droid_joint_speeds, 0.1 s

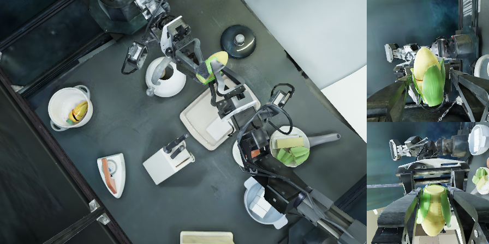R joints 1 -22 62 11 -43 82, 14 -80 252, 9 100 0, -1 1 -100, 34. L joints 6 9 30 32 -44 67, -14 -79 252, -26 -97 0, 2 0 -100, 56. Camera 148 21 766, -8 -10 -99, -78 62 0

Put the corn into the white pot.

[0.04, -0.02, 0.00, 0.05, 0.02, -0.05, 0.69, 0.03, -0.14, 0.21, 0.01, -0.07, 0.02, 0.01]
